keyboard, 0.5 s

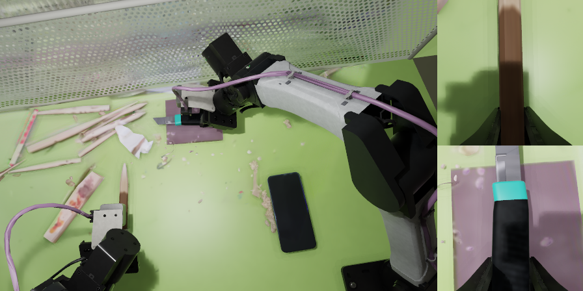R -33 684 281, -50 87 -2, -1 2 100, 26. L -202 685 19, -3 86 51, 100 0 5, 17. Camera 708, 0 95 30, 100 0 0

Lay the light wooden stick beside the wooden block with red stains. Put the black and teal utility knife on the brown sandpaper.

R> x26 L> x17
